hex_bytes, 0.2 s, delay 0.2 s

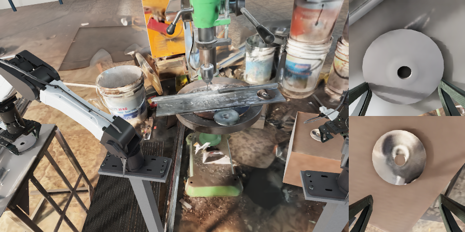R 624 798 770, -2 98 18, 96 -3 27, 97. L -664 595 668, -17 98 7, 38 0 93, 95. Camera 1065, -7 61 79, 99 11 0

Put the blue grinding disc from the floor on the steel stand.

8327EC8317FF8158480008008008008008008003A3
